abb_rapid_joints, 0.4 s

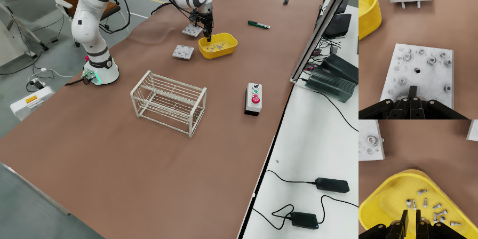R joints 36 35 20 -102 -38 138 -109, 420 13 84, 26 -2 -97, -16 98 -7, 17. L joints -51 6 -8 -153 -122 165 144, 242 173 50, 7 -53 -85, -99 -14 0, 0. Camera 861 -1133 869, -30 51 -81, 87 50 -1
T_ROB_R: MoveAbsJ [36.4,35.4,20.0,-102.2,-37.8,137.9,-108.9], vmax, fine, tool0;
T_ROB_R: g_MoveTo 16.6;
T_ROB_L: MoveAbsJ [-51.0,6.2,-7.7,-152.5,-122.0,165.0,144.4], vmax, fine, tool0;
T_ROB_L: g_MoveTo 0.0;

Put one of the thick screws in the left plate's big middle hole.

T_ROB_R: MoveAbsJ [38.6,35.1,15.2,-106.7,-47.9,145.5,-104.6], vmax, fine, tool0;
T_ROB_R: g_MoveTo 17.4;
